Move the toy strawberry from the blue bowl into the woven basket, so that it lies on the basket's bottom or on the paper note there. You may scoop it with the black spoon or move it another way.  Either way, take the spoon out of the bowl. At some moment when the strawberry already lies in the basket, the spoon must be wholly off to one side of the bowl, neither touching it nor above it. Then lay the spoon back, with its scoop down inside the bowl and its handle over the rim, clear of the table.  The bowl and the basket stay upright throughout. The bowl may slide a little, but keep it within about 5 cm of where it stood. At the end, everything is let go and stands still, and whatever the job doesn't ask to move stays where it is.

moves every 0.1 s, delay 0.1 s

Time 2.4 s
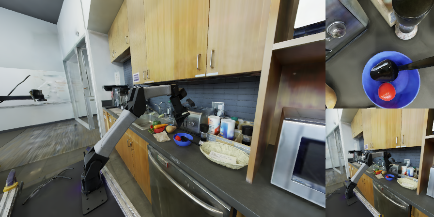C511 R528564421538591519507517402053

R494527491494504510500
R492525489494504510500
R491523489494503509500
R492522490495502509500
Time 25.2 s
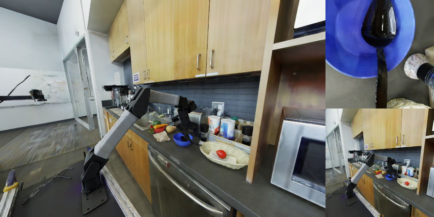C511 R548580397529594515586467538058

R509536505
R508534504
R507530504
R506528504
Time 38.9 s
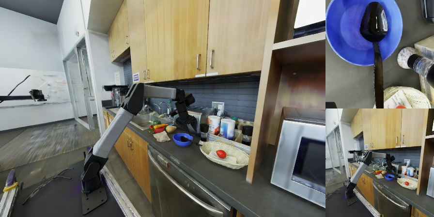C511 R544568394531593517586464536043

R480498486497499505500
R482492488498499503500
R483485488
R483482488
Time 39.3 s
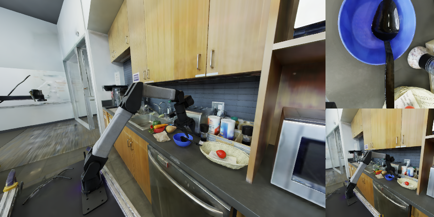C511 R541570392528595515587468537043

R486484489
R488488491
R489492492
R490494492
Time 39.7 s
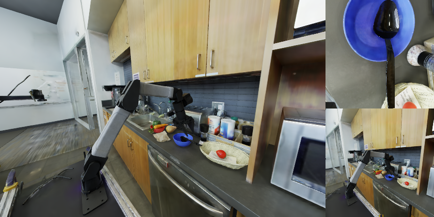C511 R540568391529594516587467537043

R490493492
R490493492
R492492493
R494494495
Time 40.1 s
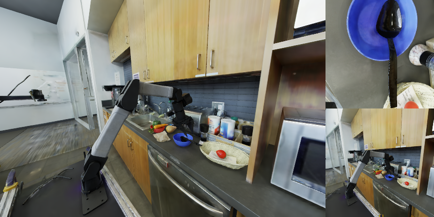C511 R538567390528595515587468537043

R497497497
R498501498
R499503499
R500503500
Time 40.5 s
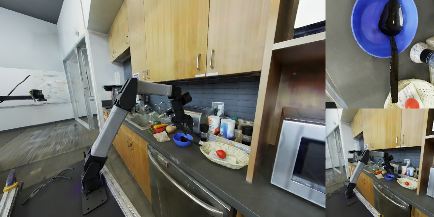C511 R538566389528595515587468538043

R500502501
R501502501
R500502501
hold
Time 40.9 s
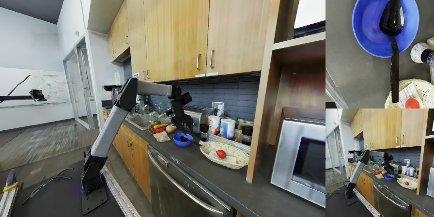C511 R538566389528595515587469538043

R500502501
hold
hold
R500502501
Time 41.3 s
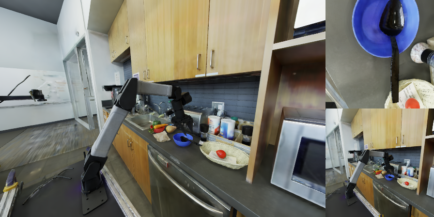C511 R538566389528595515587469538043

hold
hold
hold
hold
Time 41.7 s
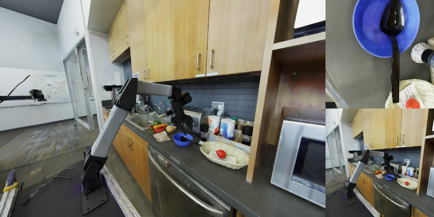C511 R537566389528595515587469538043

hold
hold
hold
hold
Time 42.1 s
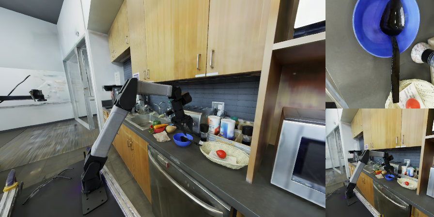C511 R537566389528595515587469538043

done
